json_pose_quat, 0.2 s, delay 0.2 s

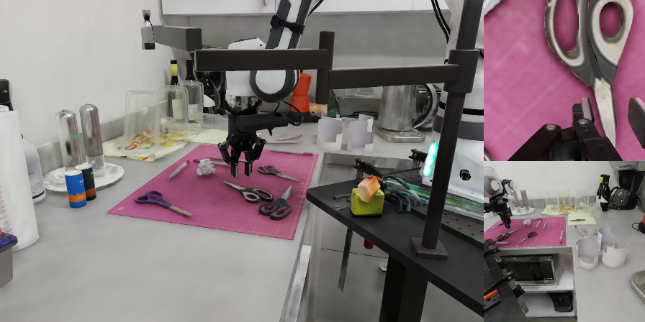R 345 365 56, 2 1 -100, -7 100 1, 34. Camera -506 759 413, 86 -40 -33, -42 -91 0
{"arm": {"position": [0.345, 0.365, 0.056], "rotation": [0.008, -0.037, 0.999, 0.005], "gripper": 0.034}}

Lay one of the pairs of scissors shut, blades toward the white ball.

{"arm": {"position": [0.249, 0.301, 0.087], "rotation": [-0.002, 0.339, 0.941, -0.001]}}
